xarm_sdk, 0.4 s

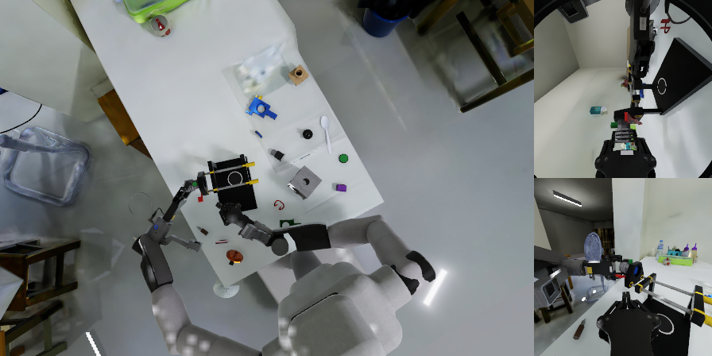R 424 130 122, 92 40 1, 40 -92 0, 0. L 532 176 149, 40 -91 0, 0 0 -100, 40. Camera 352 -34 1318, 5 -2 -100, -55 -84 -1
right.set_servo_cartesian([424.4, 130.3, 122.0, -28.0, -89.6, -128.4])
right.set_gripper_position(0)
left.set_servo_cartesian([532.4, 176.2, 149.5, -89.9, -0.1, -156.2])
left.set_gripper_position(483)

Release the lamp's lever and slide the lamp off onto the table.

right.set_servo_cartesian([422.5, 130.3, 118.9, -48.8, -89.8, -107.6])
left.set_servo_cartesian([537.5, 187.4, 149.5, -90.3, -0.1, -156.2])
left.set_gripper_position(0)
